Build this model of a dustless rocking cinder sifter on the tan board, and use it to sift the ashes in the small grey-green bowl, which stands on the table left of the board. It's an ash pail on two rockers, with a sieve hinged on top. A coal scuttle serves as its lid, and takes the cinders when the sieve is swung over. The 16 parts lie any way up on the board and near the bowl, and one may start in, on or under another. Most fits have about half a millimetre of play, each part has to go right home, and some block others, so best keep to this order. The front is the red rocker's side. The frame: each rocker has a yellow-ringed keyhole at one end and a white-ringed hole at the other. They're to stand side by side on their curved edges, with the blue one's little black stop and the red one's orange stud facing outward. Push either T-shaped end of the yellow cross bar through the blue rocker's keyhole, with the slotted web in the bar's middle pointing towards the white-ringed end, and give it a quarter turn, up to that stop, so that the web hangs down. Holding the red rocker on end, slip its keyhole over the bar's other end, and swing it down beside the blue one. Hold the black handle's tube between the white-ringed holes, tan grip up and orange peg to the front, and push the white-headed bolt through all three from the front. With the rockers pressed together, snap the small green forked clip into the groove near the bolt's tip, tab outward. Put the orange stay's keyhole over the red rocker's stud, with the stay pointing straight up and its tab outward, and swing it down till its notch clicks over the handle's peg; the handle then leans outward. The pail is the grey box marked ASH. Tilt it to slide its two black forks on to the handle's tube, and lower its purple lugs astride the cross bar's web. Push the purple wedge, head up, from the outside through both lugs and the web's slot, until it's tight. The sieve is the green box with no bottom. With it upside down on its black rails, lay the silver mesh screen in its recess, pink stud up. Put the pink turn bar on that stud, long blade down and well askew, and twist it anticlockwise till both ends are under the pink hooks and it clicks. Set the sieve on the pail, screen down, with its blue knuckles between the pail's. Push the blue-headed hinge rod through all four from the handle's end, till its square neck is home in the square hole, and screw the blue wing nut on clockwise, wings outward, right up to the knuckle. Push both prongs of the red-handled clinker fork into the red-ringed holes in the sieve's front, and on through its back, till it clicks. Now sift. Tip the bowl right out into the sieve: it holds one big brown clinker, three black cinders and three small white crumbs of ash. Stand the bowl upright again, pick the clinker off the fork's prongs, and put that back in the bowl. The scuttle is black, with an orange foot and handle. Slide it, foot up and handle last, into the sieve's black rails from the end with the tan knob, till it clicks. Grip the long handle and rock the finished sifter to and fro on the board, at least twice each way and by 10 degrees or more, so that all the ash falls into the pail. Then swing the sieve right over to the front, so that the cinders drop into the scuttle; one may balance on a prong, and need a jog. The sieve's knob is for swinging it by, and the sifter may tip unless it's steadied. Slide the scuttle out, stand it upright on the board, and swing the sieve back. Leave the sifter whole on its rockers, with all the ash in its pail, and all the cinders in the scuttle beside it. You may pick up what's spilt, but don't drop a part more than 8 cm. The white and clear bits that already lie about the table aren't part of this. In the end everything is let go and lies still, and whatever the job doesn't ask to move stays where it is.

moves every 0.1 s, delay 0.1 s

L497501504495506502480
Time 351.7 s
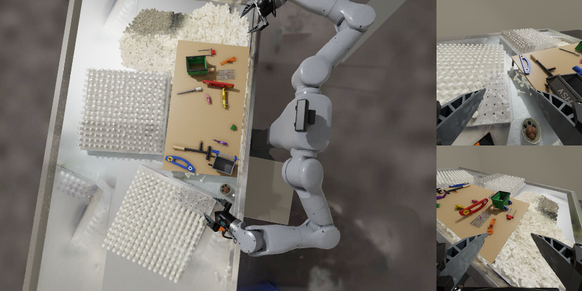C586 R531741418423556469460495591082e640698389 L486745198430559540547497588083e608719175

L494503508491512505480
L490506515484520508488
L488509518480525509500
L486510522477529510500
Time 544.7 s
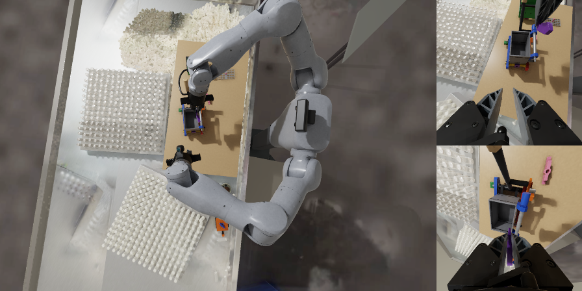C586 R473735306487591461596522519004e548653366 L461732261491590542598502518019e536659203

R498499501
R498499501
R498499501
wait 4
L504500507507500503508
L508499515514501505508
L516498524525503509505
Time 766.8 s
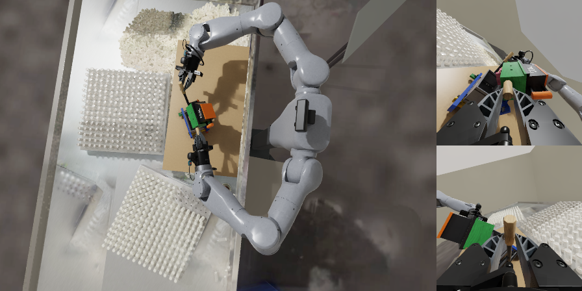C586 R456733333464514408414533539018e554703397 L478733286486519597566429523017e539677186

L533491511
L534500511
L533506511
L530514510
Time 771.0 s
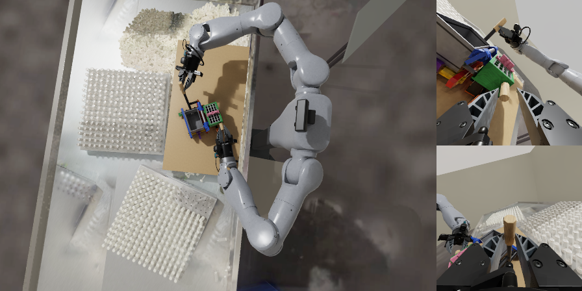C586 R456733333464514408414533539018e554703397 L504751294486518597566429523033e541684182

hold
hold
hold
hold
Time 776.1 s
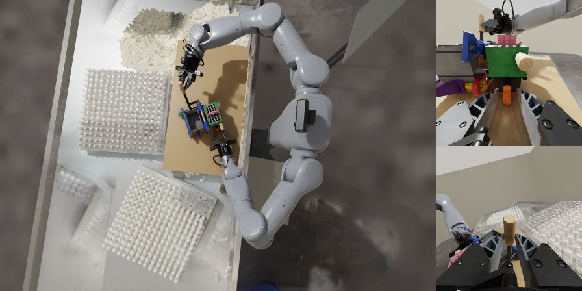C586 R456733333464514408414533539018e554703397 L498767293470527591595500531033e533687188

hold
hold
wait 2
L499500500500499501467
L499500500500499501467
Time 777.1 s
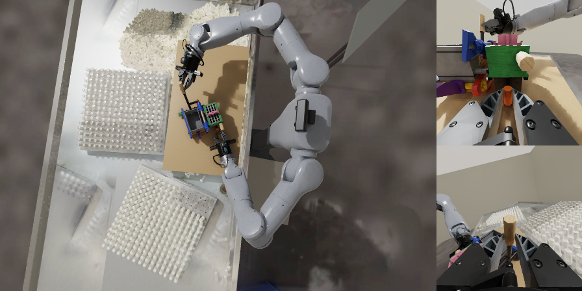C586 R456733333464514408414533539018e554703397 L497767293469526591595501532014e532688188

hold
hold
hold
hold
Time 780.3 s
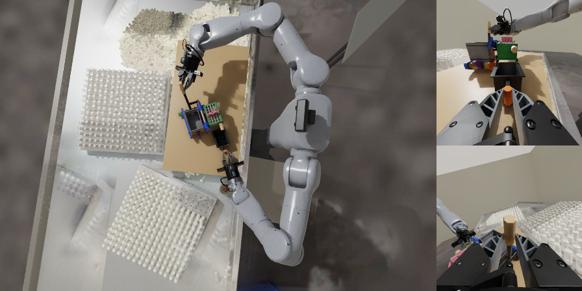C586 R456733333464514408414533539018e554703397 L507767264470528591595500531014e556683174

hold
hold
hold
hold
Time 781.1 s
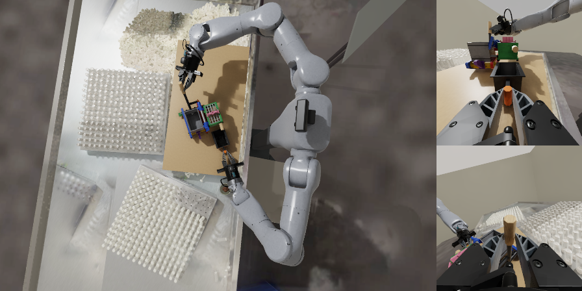C586 R456733333464514408414533539018e554703397 L507767264470528591595500532014e556683174

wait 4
L500500500500500500518
L500500500500500500518
L500500500499500500515
hold
hold
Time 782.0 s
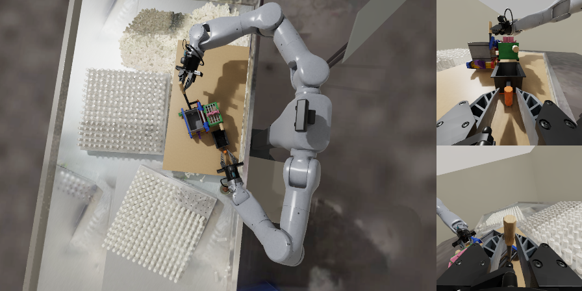C586 R456733333464514408414533539018e554703397 L507767263469528591595501532031e556683174

hold
hold
hold
hold
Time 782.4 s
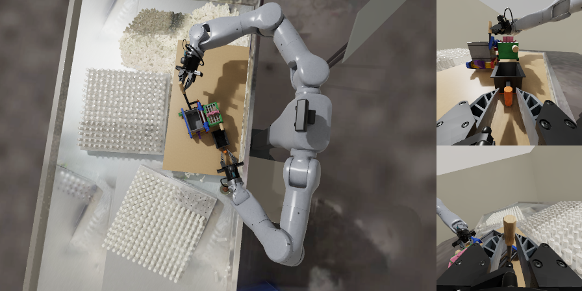C586 R456733333464514408414533539018e554703397 L507767264469529591595501532031e556683174

hold
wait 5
L503497491
L505494482
L495487475496497492500
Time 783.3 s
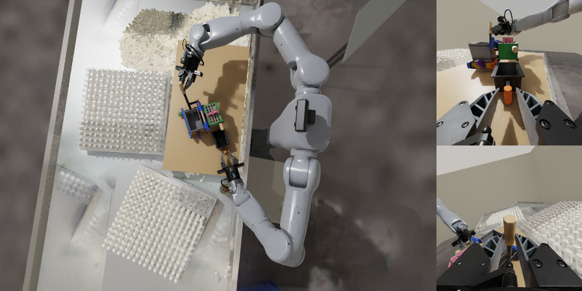C586 R456733333464514408414533539018e554703397 L508766262469528591595500532031e556679175

L484481470492495484500e504453519
L480474490492499475500e503458521
L477469510496499469500
L486469537502504471500
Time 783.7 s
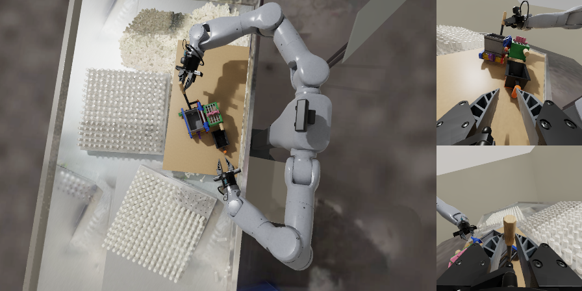C586 R456733333464514408414533539018e554703397 L502759255476544586589473538031e555666182

L497474552507506472500
L506483552509507476500
L508489546509506481500
L508495534507504487500
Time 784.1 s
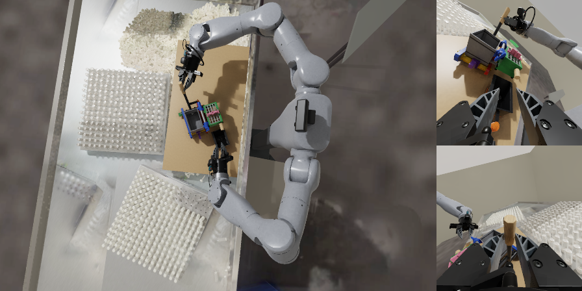C586 R456733333464514408414533539018e554703397 L501749273499541591574439528031e546664188

L507498524505504491500
L503499512502502495500
L500500504
hold
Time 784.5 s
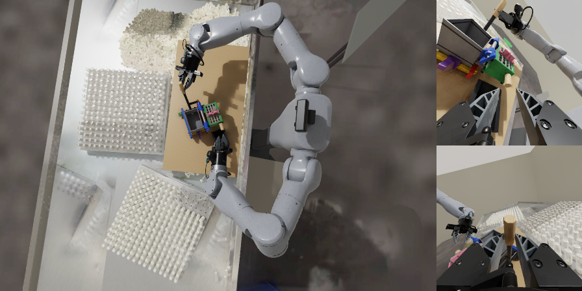C586 R456733333464514408414533539018e554703397 L504748282507536593567430522031e540667191

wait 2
L500504511
L501508521
L504510525500500499500
L505510524
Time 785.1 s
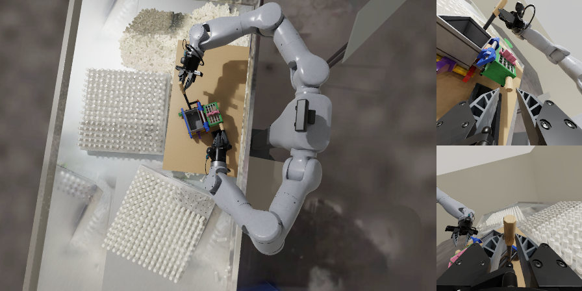C586 R456733333464514408414533539018e554703397 L503750287506536593567430523031e537668193

L505507518
L504505513
L502502506
L502501502
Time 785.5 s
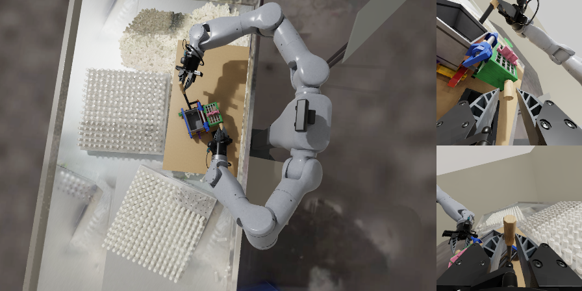C586 R456733333464514408414533539018e554703397 L504753293506536593567429523031e533669197

hold
hold
L501500501500500500469
L501500501500500500469
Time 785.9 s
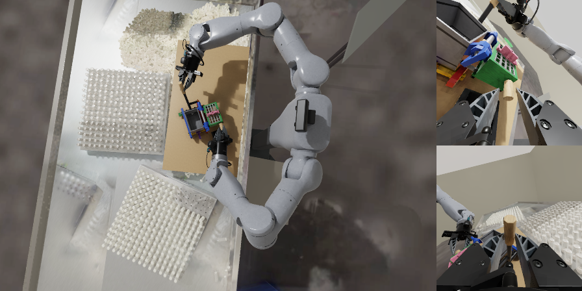C586 R456733333464514408414533539018e554703397 L504753293506536593567429523025e533669197

L500500500500500500482
L500500500500500500483
L500500500500500500483
L500500500500500501483
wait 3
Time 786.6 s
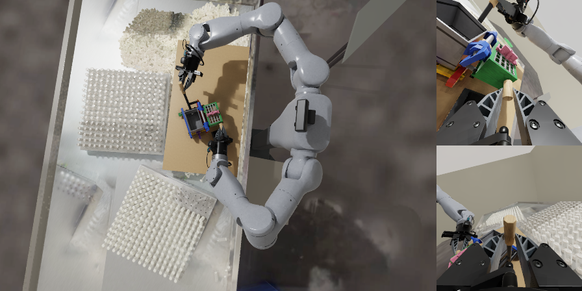C586 R456733333464514408414533539018e554703397 L504753293506536593567429523018e533669197

hold
L500490500
L501481501
L497470499
L493464498
L485464496
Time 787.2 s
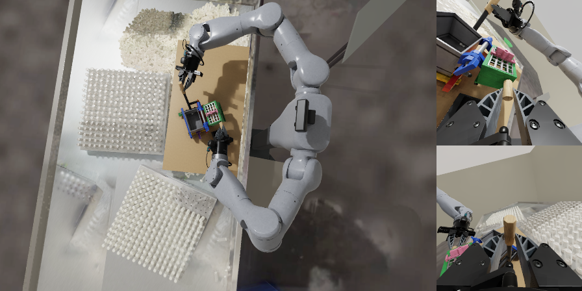C586 R456733333464514408414533539018e554703397 L504745293507537593567429523018e536665196

L479466494
L477474493
L477481493
L486490496
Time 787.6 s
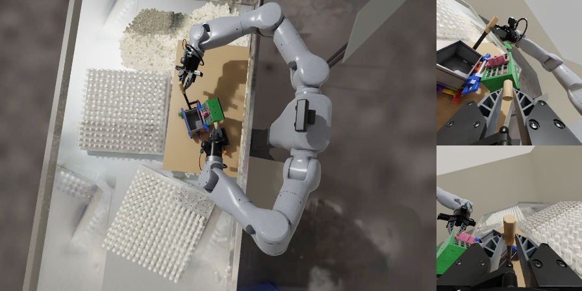C586 R456733333464514408414533539018e554703397 L497734291507536593567429523018e540661195

L494496498
hold
hold
hold
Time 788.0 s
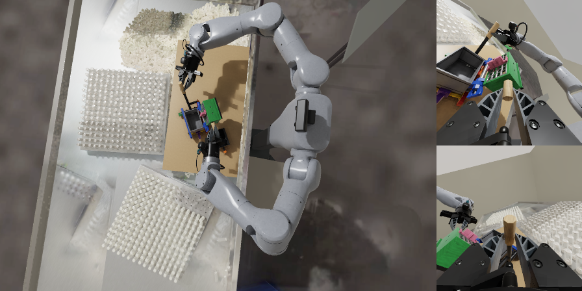C586 R456733333464514408414533539018e554703397 L495732290506536593567430523018e540661196

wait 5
L489497497
L478494494500499499490
L470498491
L468503490
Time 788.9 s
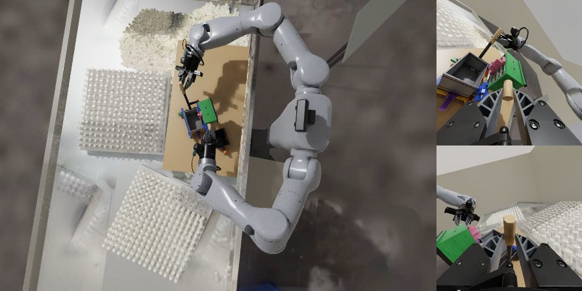C586 R456733333464514408414533539018e554703397 L489730288506536593567429523018e538661197

L468511489
L469517490
L474522492
L478525493
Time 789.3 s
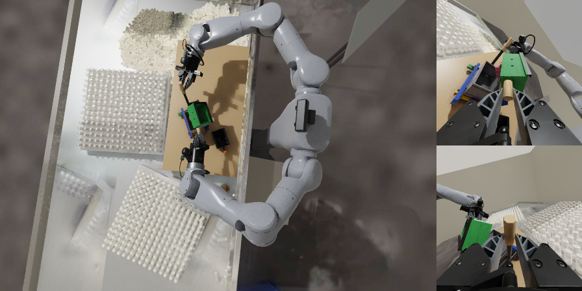C586 R456733333464514408414533539018e554703397 L478733285505536593567429523018e532665201

L485524495
L491522497
L495518499
L497514499
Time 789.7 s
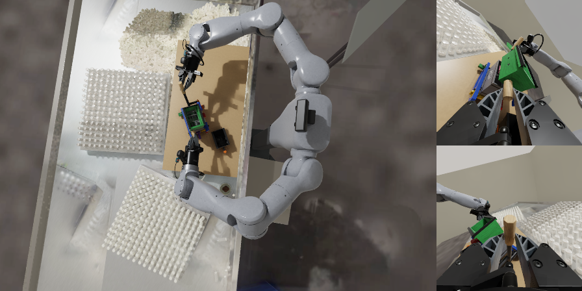C586 R456733333464514408414533539018e554703397 L471742282505536593567429524018e526672204

L500508500
L501504501
L501502501
L501502501
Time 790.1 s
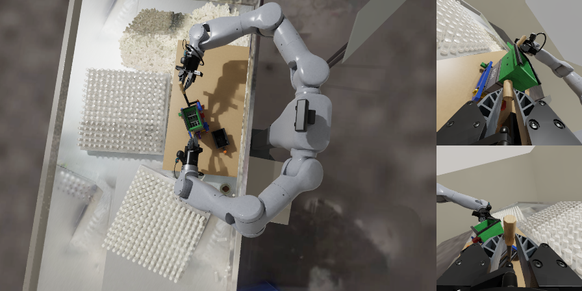C586 R456733333464514408414533539018e554703397 L470744282505536593567429523018e525673205

L501502500
L501502500
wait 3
R500500500500500500540 L501501501500500500517
R500500500500500500540 L501501501500500500517
R500500500500500500537 L500501500500500500514
R500500500500500500517 L500500500
R500500500500500500505
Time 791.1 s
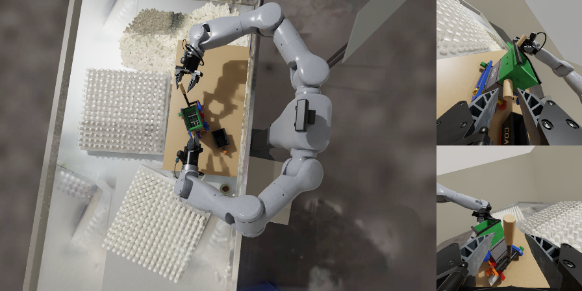C586 R456733333464514408414533539059e554703397 L470745282506536593567429523033e525674205

hold
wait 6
R503498508 L499496490
R506497516 L499492480
R508496525 L508490470495503500500
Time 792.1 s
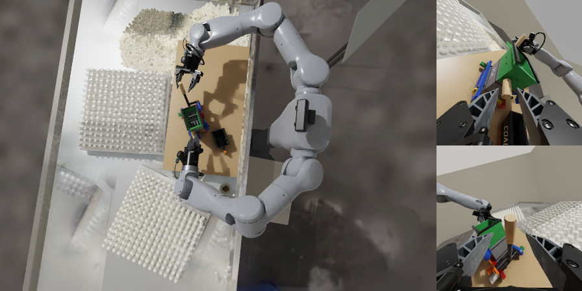C586 R457733334464514408414533538062e555703397 L471744280506536593567429523033e526672204

R509495529 L518489466491505501500
R508496526 L539494484483510503500
R506497521 L557501501476515504500
R503498511 L566502512473518504500
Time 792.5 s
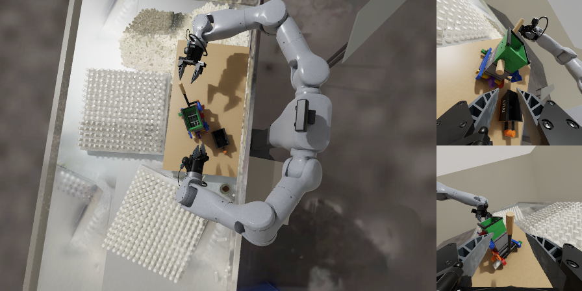C586 R460731343464514408414533539062e558702399 L479742270512549586570434528033e532666201

R501499504 L566503512473517504500
L561503510476516503500
L554503508478514503500
L539503506484510503500
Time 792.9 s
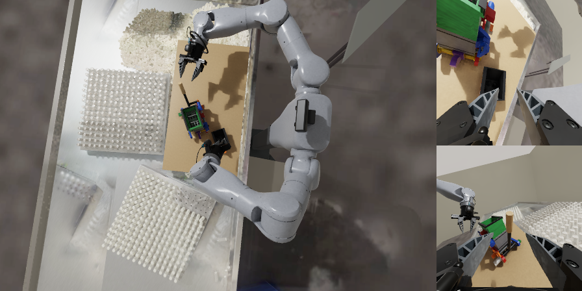C586 R461731345464514408414533539062e559702400 L507744275527579555581450532033e543646212

L528502505489508502500e512487515
L514501502494504501500
L505500501
hold
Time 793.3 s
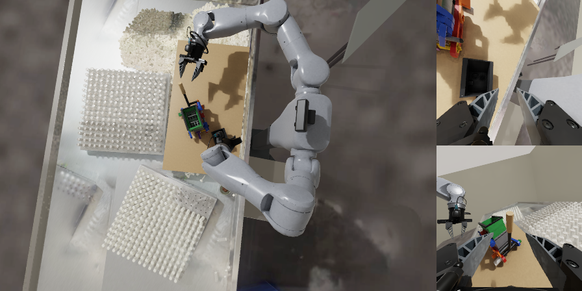C586 R461731345464514408414533539062e559702400 L516745277529586541585456531033e548641218

hold
hold
hold
hold
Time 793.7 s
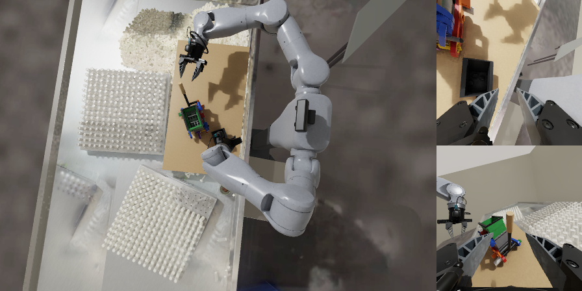C586 R461731345464514408414533539062e559702400 L516745277529586541585457531033e548640218

hold
hold
hold
hold
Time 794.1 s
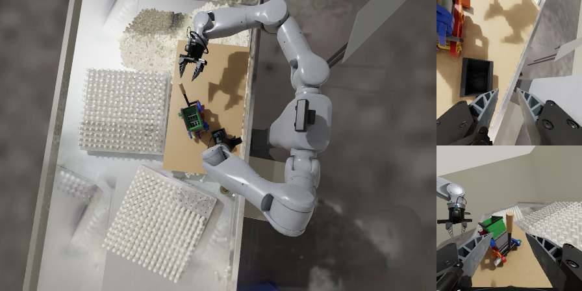C586 R461731345464514408414533539062e559702400 L516745277529587541585457531033e548640219

hold
hold
hold
hold
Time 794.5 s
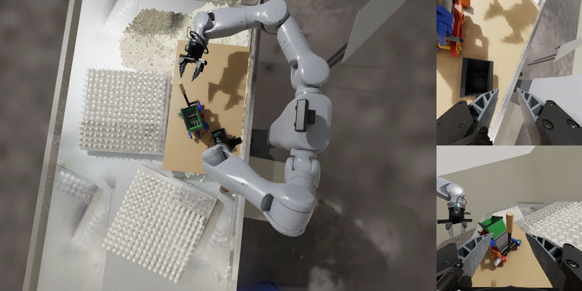C586 R461731345464514408414533539062e559702400 L516745277529587541585457531033e548640219

done
